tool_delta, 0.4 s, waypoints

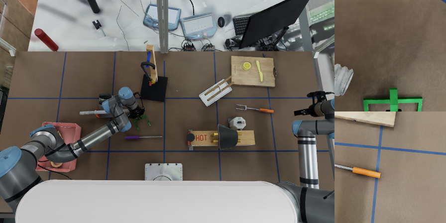R 820 1192 274, 6 99 10, 99 -7 8, 87. L -209 1420 294, 16 94 -30, 89 0 46, 11. Camera 1460, 0 97 23, 100 0 0

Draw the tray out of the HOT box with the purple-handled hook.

L499501502500500500520
